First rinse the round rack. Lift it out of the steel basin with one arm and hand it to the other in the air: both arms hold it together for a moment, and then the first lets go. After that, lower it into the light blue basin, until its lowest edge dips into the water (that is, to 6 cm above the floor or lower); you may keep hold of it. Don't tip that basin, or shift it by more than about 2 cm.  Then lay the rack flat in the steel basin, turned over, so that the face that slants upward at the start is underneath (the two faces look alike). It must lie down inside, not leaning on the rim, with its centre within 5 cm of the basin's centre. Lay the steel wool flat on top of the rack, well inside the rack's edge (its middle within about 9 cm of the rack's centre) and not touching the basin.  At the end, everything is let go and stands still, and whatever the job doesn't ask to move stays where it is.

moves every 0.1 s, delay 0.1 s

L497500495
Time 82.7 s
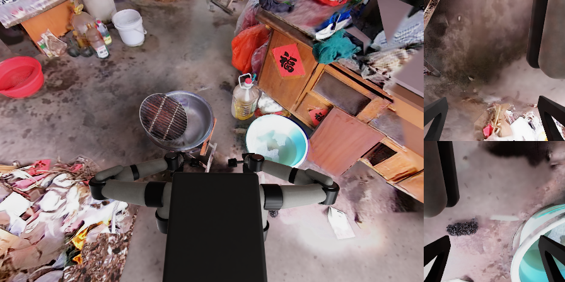C560 R552799383499600501500499600089e607712329 L463800383501600501499501400089e407712329

L495500488499499498500
L489499482499496496493
L483498478498493494493
L477495481497489492491e499469466
L474492485497487490495e503466464
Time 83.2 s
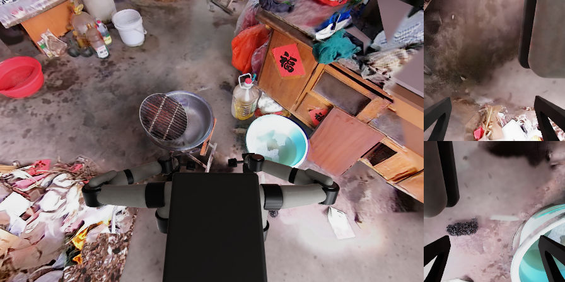C560 R552799383499600501500499600089e607712329 L459799374510599498506497400080e405706320

L470487498499485490493
L469485505499484489500
L470487503497484488493
L470488501497484488500
L471488500497484488494
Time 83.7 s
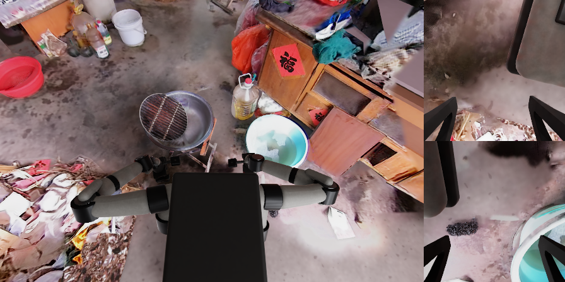C560 R552799383499600501500499600089e607712329 L447794373528596499528491404069e407695307

L472488500496484488500
L472487503497484488494
L474487505497485487500
L476486511497485487494
L478484518497485487500
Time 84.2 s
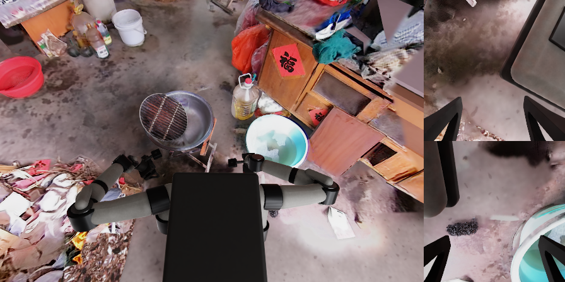C560 R552799383499600501500499600089e607712329 L433786376550587506551476417059e408691301

L483484525497486488495
L487485529497487488500
L494490522498491491500
L493491521498491491500
L491488526497489489500
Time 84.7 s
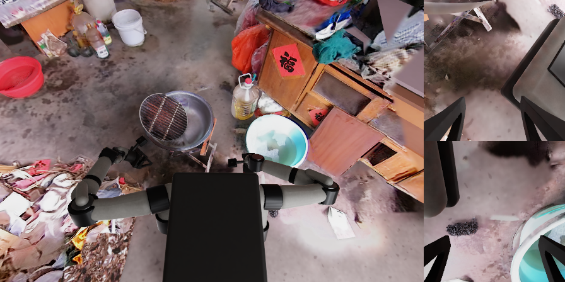C560 R552799383499600501500499600089e607712329 L427780387561578514561465429054e407693305

L491489525498491491500
L493490524498491491494
L492489527497489489494
L491489524498491491500
L493489524498491490500
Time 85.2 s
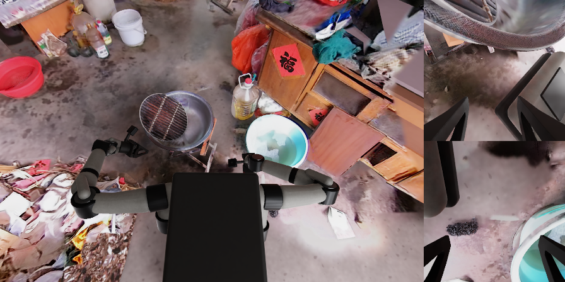C560 R552799383499600501500499600089e607712329 L421772401569568525567453443047e406697313

L492488527497489488500
L492489524498491491500
L494489524499491491494
L492488528498489488494
L492489524498491491500
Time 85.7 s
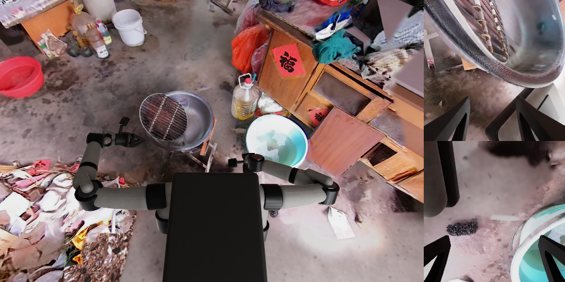C560 R552799383499600501500499600089e607712329 L417767412573559534568441456043e405701319

L494489524498491490500
L493487529498489488500
L492489526499491491500
L493491524499491491494
L493490524498490490494
